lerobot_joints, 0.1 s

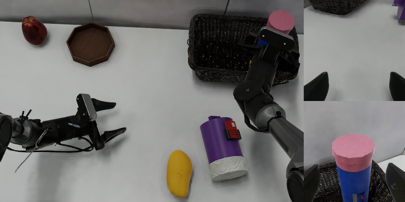R joints 19 113 -70 66 -42 -45, 536 -270 212, 90 -35 -26, -36 -93 -1, 79. L joints -3 126 -45 64 -59 -7, 369 105 44, 41 -83 -38, -90 -44 -1, 70. Camera 16 -16 951, 41 3 -91, 7 -100 0
{"right_j1.pos": 19.2, "right_j2.pos": 112.9, "right_j3.pos": -70.0, "right_j4.pos": 65.6, "right_j5.pos": -42.2, "right_j6.pos": -45.1, "right_grip.pos": 79, "left_j1.pos": -2.8, "left_j2.pos": 125.6, "left_j3.pos": -44.9, "left_j4.pos": 64.0, "left_j5.pos": -59.5, "left_j6.pos": -6.8, "left_grip.pos": 70}

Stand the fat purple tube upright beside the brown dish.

{"right_j1.pos": 18.9, "right_j2.pos": 108.9, "right_j3.pos": -66.7, "right_j4.pos": 62.1, "right_j5.pos": -36.2, "right_j6.pos": -41.7, "right_grip.pos": 81, "left_j1.pos": -2.8, "left_j2.pos": 125.6, "left_j3.pos": -44.9, "left_j4.pos": 64.0, "left_j5.pos": -59.5, "left_j6.pos": -6.8, "left_grip.pos": 70}
